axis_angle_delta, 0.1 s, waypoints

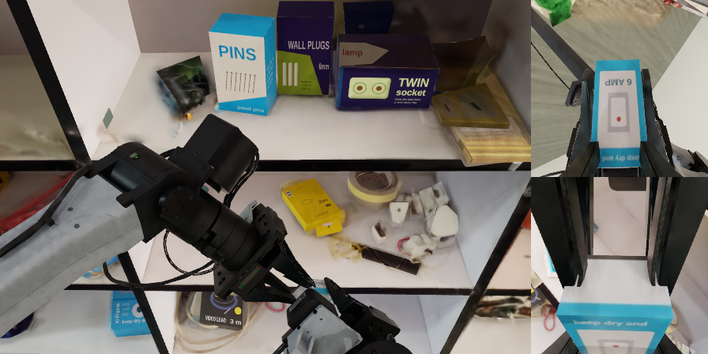R 214 -34 211, 88 42 -21, 45 -64 63, 39. L 203 -3 253, -12 -73 -68, 43 -65 62, 24. Camera -80 1 728, 70 7 -71, 7 -100 -3

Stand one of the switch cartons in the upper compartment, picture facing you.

right rotation: 0.85 -0.14 0.51 0.5; gripper: 0.0
left position: 0.0 0.0 0.0; rotation: 0.28 -0.61 0.74 0.3; gripper: 0.0
